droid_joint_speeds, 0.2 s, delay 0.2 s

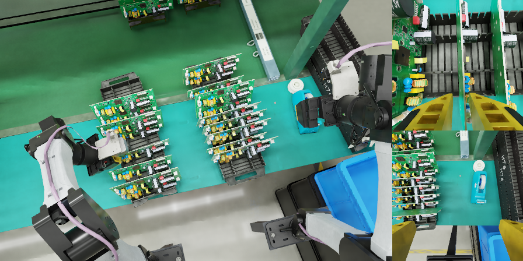R joints -14 76 98 -84 -6 -12, 268 -278 309, 48 0 -88, 0 -100 0, 94. L joints 20 110 80 -70 32 107, 328 256 84, 4 -55 -84, -100 -10 1, 17. Camera 80 71 939, 30 -7 -95, -23 -97 0

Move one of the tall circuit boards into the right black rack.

[0.00, 0.00, 0.00, 0.00, 0.00, 0.00, 0.00, -0.02, -0.29, -0.01, -0.01, -0.02, -0.03, 0.78]
